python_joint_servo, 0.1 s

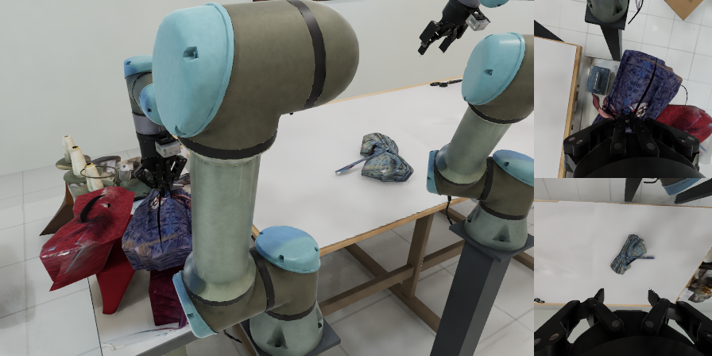R joints 46 -127 111 -95 -71 -41, 372 -382 524, 48 1 -88, -2 100 0, 88. L joints 90 -104 125 -111 -91 -10, 361 465 280, 0 0 -100, -19 98 0, 9. Camera -477 620 788, 77 -40 -50, -47 -88 -1
right.servo_j([0.799, -2.223, 1.937, -1.659, -1.233, -0.711])
right.gripper.move(0.088)
left.servo_j([1.577, -1.814, 2.179, -1.941, -1.583, -0.166])
left.gripper.move(0.009)

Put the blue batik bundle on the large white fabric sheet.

left.servo_j([1.450, -1.849, 2.167, -1.901, -1.582, -0.293])
left.gripper.move(0.000)
